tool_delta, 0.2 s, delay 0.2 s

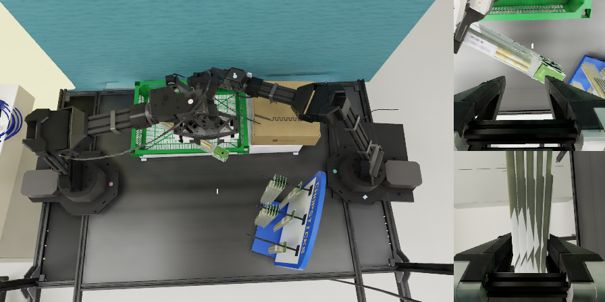R -131 800 320, -48 13 -87, 7 99 11, 27. L -47 747 288, 0 100 0, 100 0 2, 43. Camera 1032, 0 95 33, 100 0 0

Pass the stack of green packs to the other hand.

R500500500500500500497 L499501502501500606501
